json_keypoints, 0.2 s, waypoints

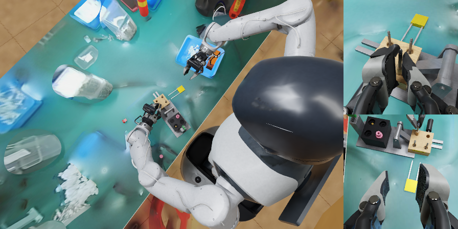R 396 -167 241, 1 82 -58, 100 -1 0, 35. L 443 26 79, 17 -96 -23, -98 -18 2, 3. Camera 215 203 1179, 12 -16 -98, -77 -63 1
{"right": {"points": [395.2, -265.0, 310.0, 368.3, -166.8, 240.8, 423.8, -167.2, 240.8]}, "left": {"points": [422.5, 141.1, 105.7, 431.7, 24.0, 78.8, 453.9, 28.1, 78.3]}}

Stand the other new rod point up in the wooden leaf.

{"right": {"points": [395.2, -265.2, 309.9, 368.5, -166.9, 240.7, 423.6, -167.3, 240.7]}, "left": {"points": [421.8, 141.4, 103.4, 432.1, 24.6, 76.0, 451.7, 28.1, 75.6]}}
